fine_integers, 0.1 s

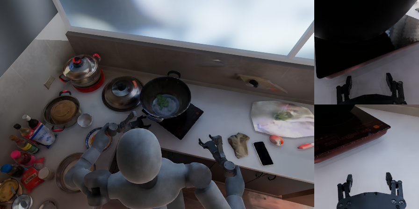R 277 -388 42, 90 23 -37, 24 -97 0, 70. L 463 -8 26, 31 -89 -34, -94 -35 4, 70. Camera -155 -46 1235, 53 -4 -85, -11 -99 -3
27693,-38781,4241,-24765,-3053,-16732,7040,46326,-827,2598,17615,-11894,12003,7040

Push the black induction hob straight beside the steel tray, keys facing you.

27699,-38789,4253,-24780,-3045,-16717,7040,46873,-1029,2612,17610,-11892,12021,7040
